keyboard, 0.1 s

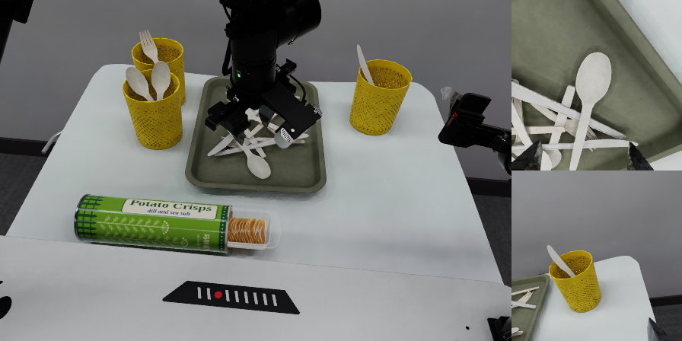R 297 305 397, -1 18 98, 98 22 -3, 88. L 9 421 480, 2 99 11, -69 10 -72, 52. Camera 507, 2 73 68, 100 -3 0

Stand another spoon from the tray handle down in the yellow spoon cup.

L> d3 f2 k1 e2
